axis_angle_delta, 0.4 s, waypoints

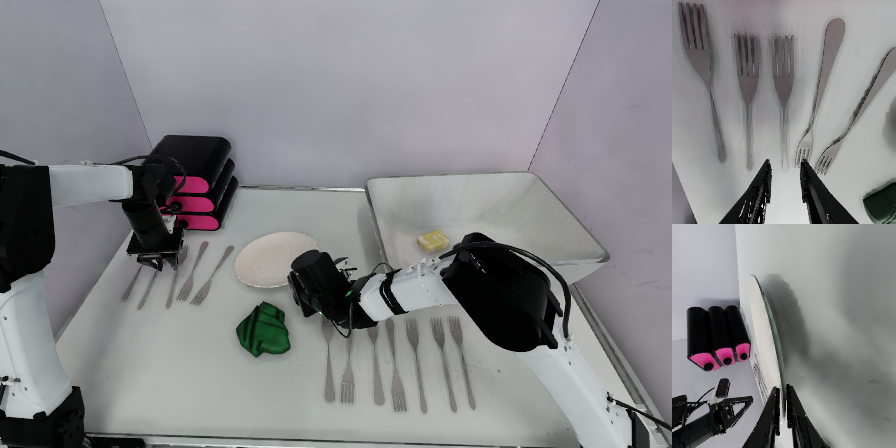R 363 97 42, 71 48 -51, -41 -30 -86, 6. L 378 387 59, 7 2 -100, 14 -99 -1, 27. Camera -166 4 677, 75 1 -66, 3 -100 2

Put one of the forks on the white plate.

right position: -1.3 -0.6 -0.1; rotation: 0.28 0.67 0.69 1.1; gripper: 5.6
left position: 0.3 0.0 -2.1; rotation: 0.00 0.03 1.00 0.5; gripper: 2.6
